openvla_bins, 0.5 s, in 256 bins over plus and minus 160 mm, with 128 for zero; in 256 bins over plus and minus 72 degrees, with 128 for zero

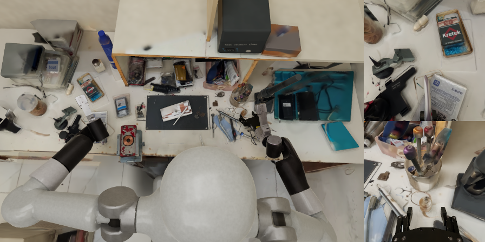R 333 -26 1190, -20 -54 82, 97 -24 7, 58. L -438 26 1166, -41 -5 91, 82 -45 35, 15. Camera 1168, 0 -31 -95

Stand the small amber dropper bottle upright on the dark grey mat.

127 128 129 128 128 128 205 128 134 141 127 128 127 0
